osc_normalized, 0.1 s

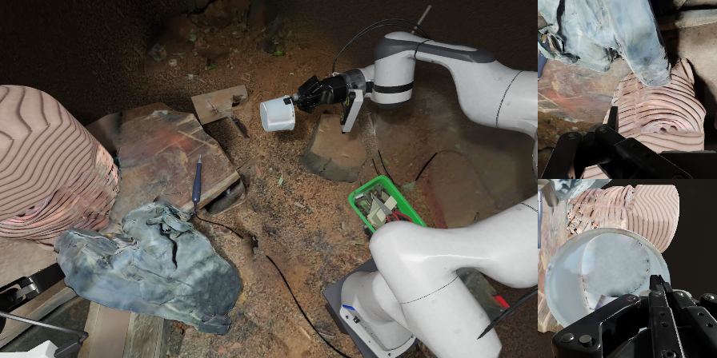R 537 -321 594, 22 97 1, 2 -1 100, 3. L 350 312 713, 48 1 -88, 1 100 2, 87. Camera 116 -2 1186, 37 -23 -90, -52 -85 0

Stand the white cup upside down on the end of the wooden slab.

[0.000, -0.002, -0.001, 0.000, 0.000, 0.000, 1.00, 0.000, 0.000, 0.000, 0.000, 0.000, 0.000, -0.99]
